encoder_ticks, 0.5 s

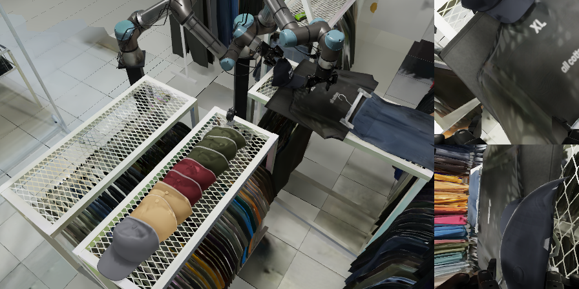R joints 156 -33 76 -195 -93 -88, 268 545 97, 41 79 -46, -22 -41 -89, 52. L joints 102 -61 71 -95 -89 8, 623 628 199, -9 -1 -100, -8 100 0, 87. Camera 1815 83 1309, -63 3 -77, 8 100 -3
3823,1672,2912,-176,986,1043,52,3213,1353,2851,970,1031,2143,87

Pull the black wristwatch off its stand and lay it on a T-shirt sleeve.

3797,1540,3112,-159,1073,985,68,3213,1353,2851,970,1031,2143,88
